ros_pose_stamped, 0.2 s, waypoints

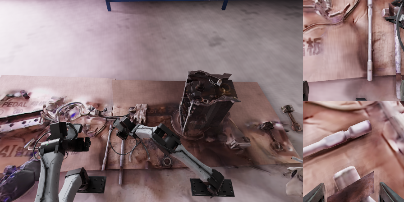R 357 218 49, 26 64 -72, 92 -39 -1, 58. L 178 359 295, 42 0 -91, 0 -100 0, 98. Camera -131 -46 1134, 57 3 -82, 3 -100 -2
right_pose: {position: {x: 0.3566, y: 0.2176, z: 0.0487}, orientation: {x: -0.773, y: -0.513, z: -0.309, w: 0.209}}
right_gripper: {position: 0.0581}
left_pose: {position: {x: 0.1776, y: 0.3588, z: 0.2949}, orientation: {x: 0.977, y: -0.001, z: 0.214, w: 0.002}}
left_gripper: {position: 0.0978}

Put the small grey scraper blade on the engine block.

right_pose: {position: {x: 0.3565, y: 0.2175, z: 0.0488}, orientation: {x: -0.774, y: -0.511, z: -0.311, w: 0.207}}
right_gripper: {position: 0.0376}
left_pose: {position: {x: 0.1777, y: 0.3588, z: 0.2949}, orientation: {x: 0.977, y: -0.001, z: 0.214, w: 0.002}}
